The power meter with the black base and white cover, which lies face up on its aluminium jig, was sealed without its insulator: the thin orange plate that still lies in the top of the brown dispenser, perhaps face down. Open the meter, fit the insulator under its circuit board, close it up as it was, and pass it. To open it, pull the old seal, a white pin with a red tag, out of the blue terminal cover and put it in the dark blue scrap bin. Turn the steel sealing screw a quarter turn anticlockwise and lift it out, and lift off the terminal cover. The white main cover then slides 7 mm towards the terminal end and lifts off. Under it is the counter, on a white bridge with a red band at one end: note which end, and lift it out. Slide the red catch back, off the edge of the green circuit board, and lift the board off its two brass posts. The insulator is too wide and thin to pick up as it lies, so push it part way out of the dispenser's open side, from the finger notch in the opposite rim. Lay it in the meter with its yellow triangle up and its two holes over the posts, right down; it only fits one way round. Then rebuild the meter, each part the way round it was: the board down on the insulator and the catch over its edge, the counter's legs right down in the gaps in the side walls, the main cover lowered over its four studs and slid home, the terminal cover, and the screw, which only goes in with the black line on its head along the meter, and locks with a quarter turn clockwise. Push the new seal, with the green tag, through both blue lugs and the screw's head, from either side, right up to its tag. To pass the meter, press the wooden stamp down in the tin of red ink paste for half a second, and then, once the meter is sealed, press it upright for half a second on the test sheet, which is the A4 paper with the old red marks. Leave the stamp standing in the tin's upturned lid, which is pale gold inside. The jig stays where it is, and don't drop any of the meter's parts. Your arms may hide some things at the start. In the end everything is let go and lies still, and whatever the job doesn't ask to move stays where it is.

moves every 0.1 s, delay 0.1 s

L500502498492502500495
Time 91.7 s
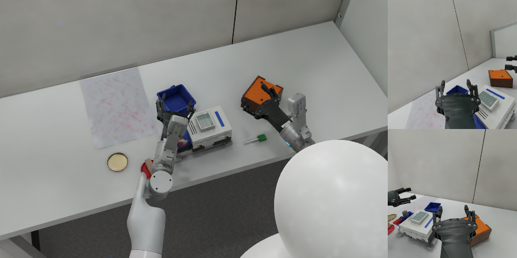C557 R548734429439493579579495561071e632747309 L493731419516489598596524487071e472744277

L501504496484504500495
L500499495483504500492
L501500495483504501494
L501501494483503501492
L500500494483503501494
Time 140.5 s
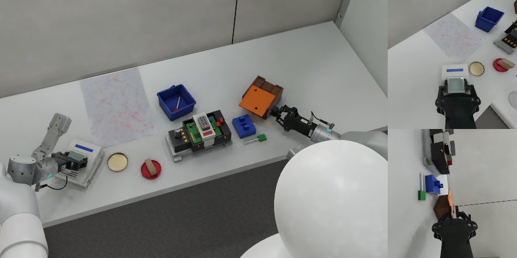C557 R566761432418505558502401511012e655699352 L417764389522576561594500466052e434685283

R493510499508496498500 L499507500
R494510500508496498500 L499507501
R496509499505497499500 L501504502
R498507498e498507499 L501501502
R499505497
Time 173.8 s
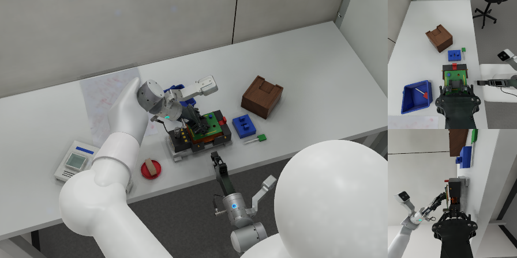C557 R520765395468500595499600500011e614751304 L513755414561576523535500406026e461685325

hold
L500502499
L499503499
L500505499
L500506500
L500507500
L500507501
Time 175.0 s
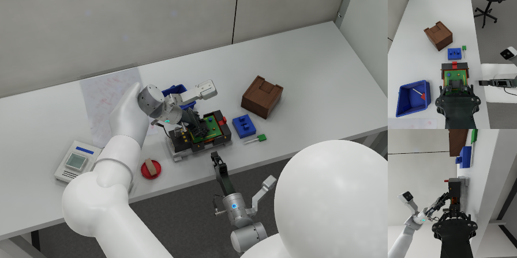C557 R520765395468500595499600500011e614751304 L513759414561576523535500406026e462687325

hold
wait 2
L500501500500500500514
L500500500500500500514
L500500500500500500513
hold
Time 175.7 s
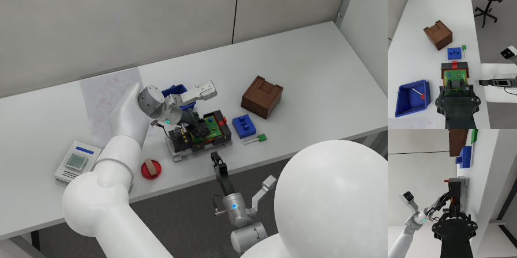C557 R520765395468500595499600500011e614751304 L513760414561576522535500406038e462687325

hold
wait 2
L501491500
L501483500
L510473502
L521468503
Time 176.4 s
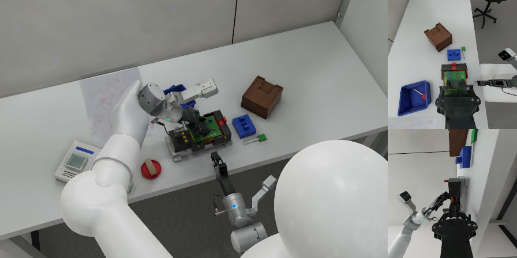C557 R520765395468500595499600500011e614751304 L514755414561576522535499406039e462685326

L532475504
L536486504
L536493503
L524494502
L516505501
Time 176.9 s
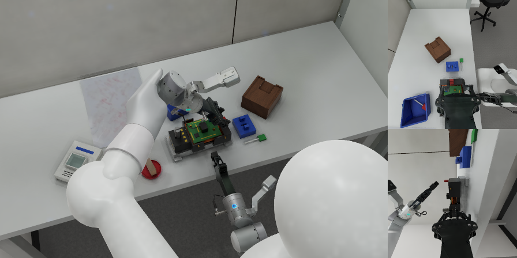C557 R520765395468500595499600500011e614751304 L530747416562576522535499406039e465682328

L512514501
L513517500
L509514500
L506512500
L505510500
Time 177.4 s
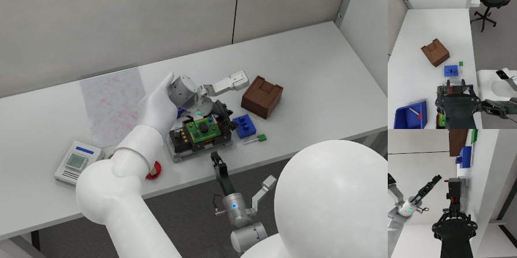C557 R520765395468500595499600500011e614751304 L534753417562575523535500406039e469685330

L505509500
L504507500
L502508500
L500508500
L499508500
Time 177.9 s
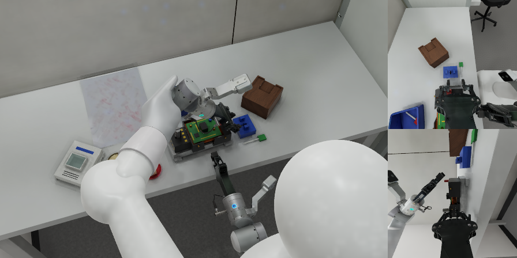C557 R520765395468500595499600500011e614751304 L536756417562575523535500406039e470687331

L499505500
L500503500
hold
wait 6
L496500498
L493500497
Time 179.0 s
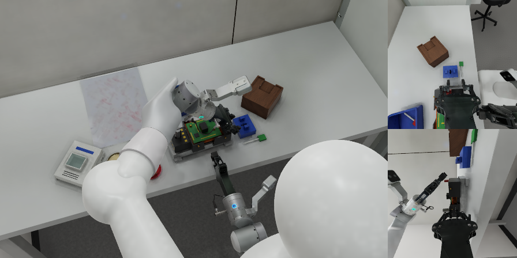C557 R520765395468500595499600500011e614751304 L536758416562576522535500406039e470688331

L491500497
L492499498
L492499498
L491499498
L494499498
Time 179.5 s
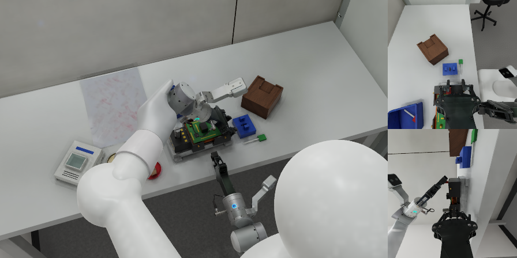C557 R520765395468500595499600500011e614751304 L533758415562575522535499406039e468687330

L497499499
L498499500
L498499501
L498499501
L498499501
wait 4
L499500500
L498500499
L499494499
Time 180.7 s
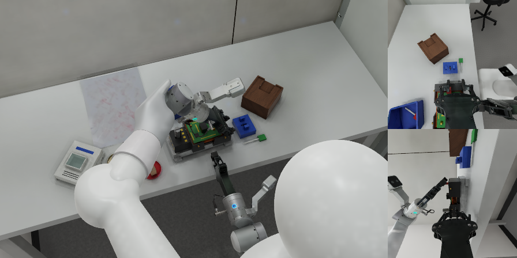C557 R520765395468500595499600500011e614751304 L532758415562576523535500406039e466686328

L500488499
L493476497500494500500
L486467493500489499500
L476473489501489499506
L472483486501491499506
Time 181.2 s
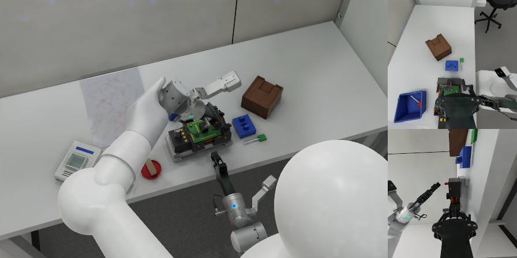C557 R520765395468500595499600500011e614751304 L525748413558576530546500411040e458682323

L470489484500492499500
L483492490500495500500
L483496490500495500500
L477497486500494499500
L466498485500491499500
